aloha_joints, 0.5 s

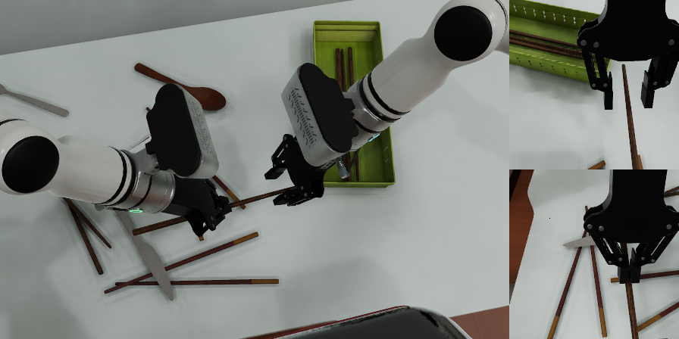R joints 48 86 -127 -73 94 65 -61, 344 -59 123, -3 50 -86, 100 6 0, 31. L joints -60 -81 151 79 -102 -43 43, 337 23 113, 3 -50 -87, -100 -6 0, 6. Camera 110 33 781, 37 -9 -92, -24 -97 0
[-1.053, -1.417, 2.635, 1.375, -1.776, -0.745, 0.758, 0.09, 0.842, 1.495, -2.218, -1.277, 1.633, 1.141, -1.060, 0.50]

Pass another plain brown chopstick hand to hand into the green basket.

[-1.053, -1.417, 2.634, 1.375, -1.776, -0.745, 0.758, 0.00, 0.847, 1.529, -2.235, -1.249, 1.612, 1.122, -1.069, 0.00]
